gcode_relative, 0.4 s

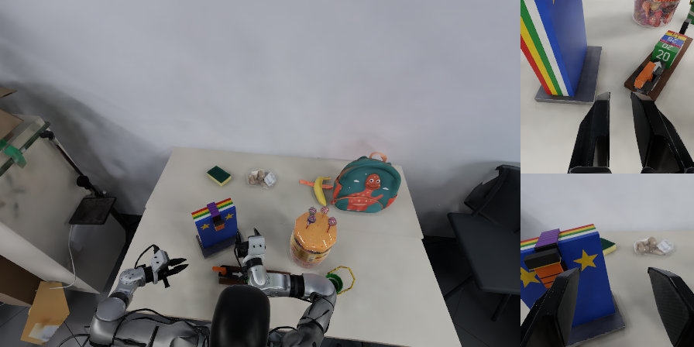R 336 21 225, 95 32 -8, 30 -94 -17, 52. L 250 228 128, 52 -78 -36, -83 -56 3, 14. Camera -78 -38 1030, 64 3 -77, 8 -100 3

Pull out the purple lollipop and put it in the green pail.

T1 G91 G1 X-0.6 Y-42.4 Z20.7 A1.3 B0.9 C-5.5 S52.2
T2 G91 G1 X0.0 Y0.0 Z0.0 A0.0 B0.0 C0.0 S14.9
